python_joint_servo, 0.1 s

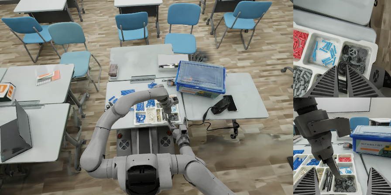R joints -167 -43 22 -164 40 -8 -35, 362 -249 158, 93 2 -37, 2 -100 -3, 119. L joints -14 -15 111 -58 -98 60 -12, 465 -224 50, 6 -25 -97, -96 -26 1, 18. Camera -129 -33 1271, 53 -1 -85, -5 -100 -3
right.servo_j([-2.922, -0.751, 0.376, -2.867, 0.700, -0.139, -0.613])
right.gripper.move(0.119)
left.servo_j([-0.253, -0.260, 1.937, -1.011, -1.712, 1.047, -0.215])
left.gripper.move(0.018)

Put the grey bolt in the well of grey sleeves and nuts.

left.servo_j([-0.270, -0.212, 1.957, -1.036, -1.693, 1.048, -0.246])
